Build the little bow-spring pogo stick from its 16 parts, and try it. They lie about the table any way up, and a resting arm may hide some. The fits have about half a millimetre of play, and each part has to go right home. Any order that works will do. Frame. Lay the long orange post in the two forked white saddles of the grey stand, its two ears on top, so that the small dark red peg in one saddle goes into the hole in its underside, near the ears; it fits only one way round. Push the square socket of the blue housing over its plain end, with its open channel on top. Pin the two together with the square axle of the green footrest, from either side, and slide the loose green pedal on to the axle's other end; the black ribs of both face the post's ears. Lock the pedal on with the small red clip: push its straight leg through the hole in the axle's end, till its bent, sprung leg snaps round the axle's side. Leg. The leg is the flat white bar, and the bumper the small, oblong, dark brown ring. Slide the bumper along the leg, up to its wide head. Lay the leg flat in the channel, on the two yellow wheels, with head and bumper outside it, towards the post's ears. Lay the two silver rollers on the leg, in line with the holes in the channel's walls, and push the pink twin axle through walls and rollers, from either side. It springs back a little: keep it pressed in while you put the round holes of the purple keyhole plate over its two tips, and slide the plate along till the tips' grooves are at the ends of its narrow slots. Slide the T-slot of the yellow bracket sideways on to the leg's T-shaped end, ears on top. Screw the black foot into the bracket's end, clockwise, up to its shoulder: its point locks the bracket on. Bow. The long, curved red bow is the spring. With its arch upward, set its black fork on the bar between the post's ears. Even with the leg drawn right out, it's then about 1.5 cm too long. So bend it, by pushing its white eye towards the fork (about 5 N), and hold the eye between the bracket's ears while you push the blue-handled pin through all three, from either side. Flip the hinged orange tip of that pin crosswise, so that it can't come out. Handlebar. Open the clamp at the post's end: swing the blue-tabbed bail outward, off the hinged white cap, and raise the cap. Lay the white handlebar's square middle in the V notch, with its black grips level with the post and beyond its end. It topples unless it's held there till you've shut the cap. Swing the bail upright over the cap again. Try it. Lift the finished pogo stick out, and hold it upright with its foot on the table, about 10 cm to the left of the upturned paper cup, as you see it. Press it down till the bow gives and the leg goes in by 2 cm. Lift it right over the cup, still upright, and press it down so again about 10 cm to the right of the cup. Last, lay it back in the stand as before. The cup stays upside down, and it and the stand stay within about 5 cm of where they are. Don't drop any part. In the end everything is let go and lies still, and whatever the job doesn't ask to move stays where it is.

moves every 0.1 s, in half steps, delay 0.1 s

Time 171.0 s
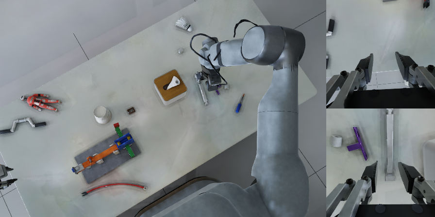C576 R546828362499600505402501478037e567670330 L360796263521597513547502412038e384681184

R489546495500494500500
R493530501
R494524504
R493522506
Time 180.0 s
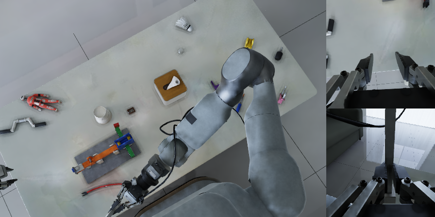C576 R452770225426527438434492575012e562702327 L360797263521597513547502412038e384681184

R470468489481512503490
R460448496474518504490
R470460494481512505490
R474460495481512505490 L519494506505514504515
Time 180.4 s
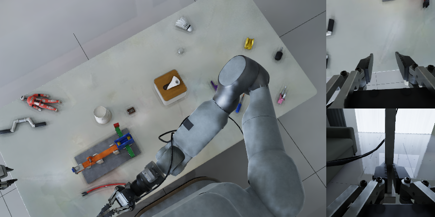C576 R445763224420517442442502581012e561709325 L360797263521597513547502412038e384681183

R461446500474518504490e510542482 L538490514510528507515
R473460497481512503490e508534486 L537490516509522504510
R477460508479514504490 L538488514509522504500
R469452521472520505490 L544486515512530507500
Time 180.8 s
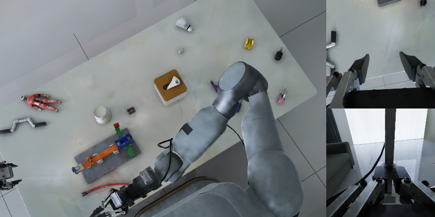C576 R439755225414506450451514586012e562716322 L366795264518597516532509406052e384680180

R468450528470522504490 L557484520515536506500
R469452530470522504490 L559484521515536506500
R475456537469522506490e532554466 L555486519514534508500
R480460541470524504490e541560461 L557484520514534508500
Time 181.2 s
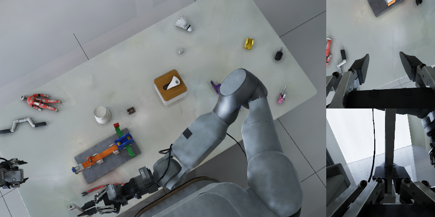C576 R433745231407493464463531588012e565723318 L377792267516597520506520402052e385679176

R484472558469526502490 L559482521513536506500
R490472559470524504490 L557482520513536506500
R496482566470524504490e548548453 L554482521514534508500
R499488569471526503490e557556444 L557482520514534508500
